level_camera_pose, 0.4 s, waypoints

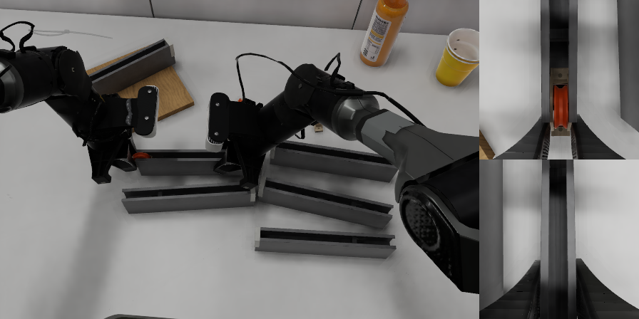R -28 650 345, -57 82 -1, 0 1 100, 21. L -176 647 344, 23 97 -3, 1 -3 -100, 15. Camera 687, 0 88 47, 100 0 0
R493663336443582499500501600021 L456662336523597497501497400015

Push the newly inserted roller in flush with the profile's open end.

R493663336442582498499502600000 L454663336523597496500496400027
